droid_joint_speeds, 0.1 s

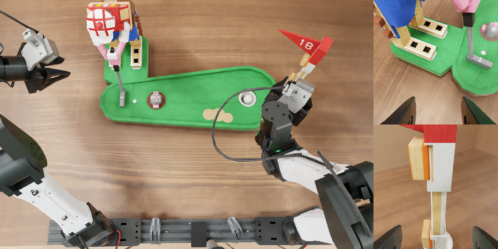R joints 20 89 22 49 50 14, 361 -259 137, 83 -52 -20, -53 -85 0, 60. L joints 29 118 105 -79 48 96, 400 339 181, 35 -65 -67, -90 -44 -4, 40. Camera 32 22 907, 28 1 -96, -1 -100 -1

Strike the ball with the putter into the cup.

[0.13, -0.09, -0.04, -0.06, 0.16, 0.03, 0.39, 0.00, 0.00, 0.00, 0.00, 0.00, 0.00, 0.59]
